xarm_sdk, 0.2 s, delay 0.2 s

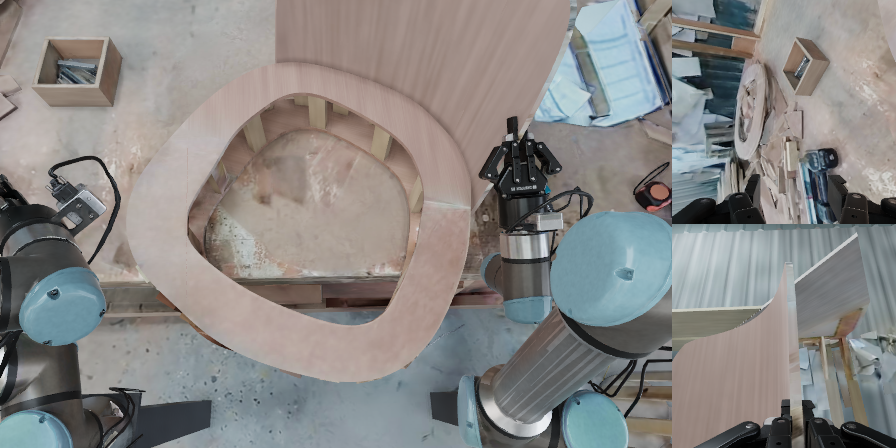R 466 -336 393, 91 7 42, 8 -100 0, 11. L 356 432 395, 63 61 -49, -35 -34 -87, 59. Camera 80 -16 999, 34 -3 -94, -3 -100 2
right.set_servo_cartesian([466.1, -336.0, 393.0, -0.6, -65.5, -174.9])
right.set_gripper_position(105)
left.set_servo_cartesian([355.7, 431.6, 394.8, -119.1, 0.0, -46.1])
left.set_gripper_position(573)

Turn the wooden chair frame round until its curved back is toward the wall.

right.set_servo_cartesian([464.8, -328.4, 405.5, 1.8, -64.7, -177.2])
right.set_gripper_position(0)
left.set_servo_cartesian([355.6, 431.7, 394.9, -119.0, 0.0, -45.9])
left.set_gripper_position(576)
